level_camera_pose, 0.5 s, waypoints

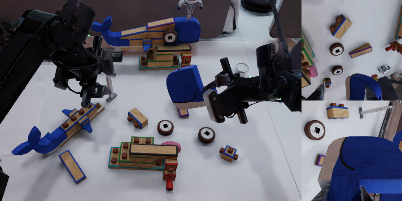R 160 514 455, -63 64 45, -37 -75 55, 32. L -96 471 448, 36 88 32, 12 -38 92, 44. Camera 707, 1 77 64, 100 -1 0
R540629364437564545463425555032 L476618362536588532512462592044

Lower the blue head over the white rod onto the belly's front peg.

R527624364445571544432432527019 L487620367543585531489471595045
